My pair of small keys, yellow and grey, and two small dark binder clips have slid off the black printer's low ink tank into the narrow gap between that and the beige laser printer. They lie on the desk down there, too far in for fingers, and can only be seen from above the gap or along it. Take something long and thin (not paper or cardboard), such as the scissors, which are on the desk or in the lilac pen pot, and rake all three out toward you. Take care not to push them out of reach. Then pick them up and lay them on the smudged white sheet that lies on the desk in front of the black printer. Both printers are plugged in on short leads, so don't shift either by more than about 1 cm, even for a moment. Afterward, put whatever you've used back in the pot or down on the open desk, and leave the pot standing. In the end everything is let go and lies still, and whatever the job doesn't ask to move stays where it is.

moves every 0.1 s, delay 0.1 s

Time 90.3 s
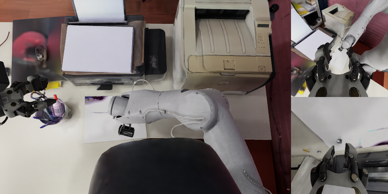C577 R477747290502599517402498521032e533632269 L429642283583537541549484414055e371651186

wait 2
R502500502e500499500
R507502507e503497501
R514503514499499502500e506493502
R522504520499497503500e510490503
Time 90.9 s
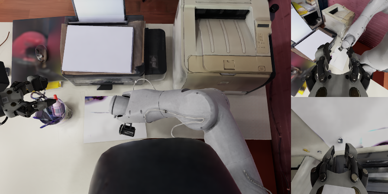C577 R479747291500599515402497520032e534631269 L429642283583537541549484414055e371651186

R530504523498496502500e512487503
R536503521496495501500e512487503
R541500521496494500500e513485502
R544498518495494499500e513485502
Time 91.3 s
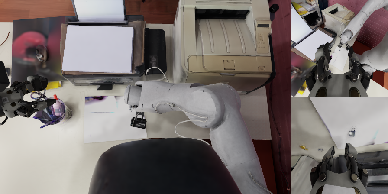C577 R491749300496599510401494512032e539626270 L429642283583537541549484414055e371651186

R544497513494494498500e512486501
R541495509495494498500e511488501
R534495506496495498500e509490500
R522497503497497498500e505494500
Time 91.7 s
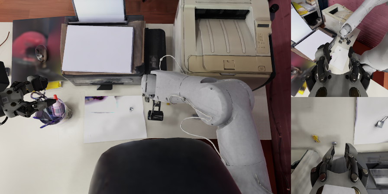C577 R507747304498600501400498503032e542622271 L429642283583537541549484414055e371651186

R509498502e502498500
R502499501
hold
hold
